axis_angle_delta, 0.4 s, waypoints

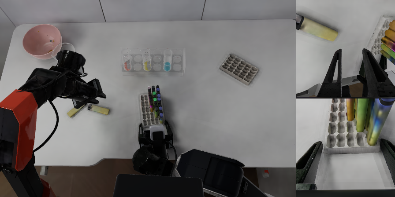R 277 10 14, 92 14 -36, 14 -99 -2, 78. L 341 186 88, 16 -43 -89, 35 -82 46, 26. Camera 8 -15 868, 40 5 -92, 3 -100 -4

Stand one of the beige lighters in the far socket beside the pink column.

right position: 0.0 0.0 0.0; rotation: 0.96 -0.24 0.15 0.1; gripper: 6.6
left position: 0.7 4.4 -3.4; rotation: 0.35 0.61 0.71 28.7; gripper: 2.5
